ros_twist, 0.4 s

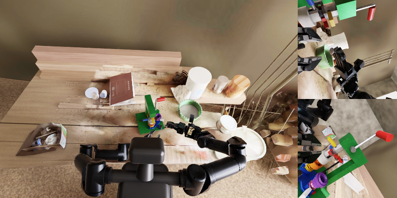R 406 -157 179, 29 96 -1, 80 -25 -55, 12. L 344 -70 139, 70 -70 15, -65 -70 -29, 37. Camera -110 -7 1276, 56 0 -83, 4 -100 2

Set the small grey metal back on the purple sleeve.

right_twist: {linear: {x: 0.095, y: 0.013, z: -0.038}, angular: {x: -0.50, y: -0.28, z: 0.06}}
right_gripper: {position: 0.000}
left_twist: {linear: {x: 0.032, y: -0.012, z: -0.043}, angular: {x: 0.02, y: 0.44, z: 0.30}}
left_gripper: {position: 0.038}
